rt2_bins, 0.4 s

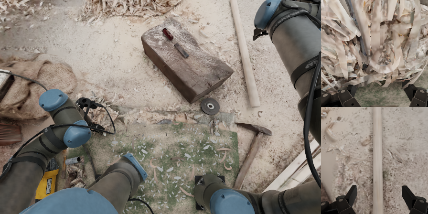R 689 -482 187, 25 0 -97, 0 -100 0, 88. L 271 335 24, -19 -2 -98, -23 -97 6, 88. Camera 187 -4 752, 28 1 -96, 1 -100 0

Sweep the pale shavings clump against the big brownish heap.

0 128 128 128 128 128 128 0 177 137 129 126 123 96 0
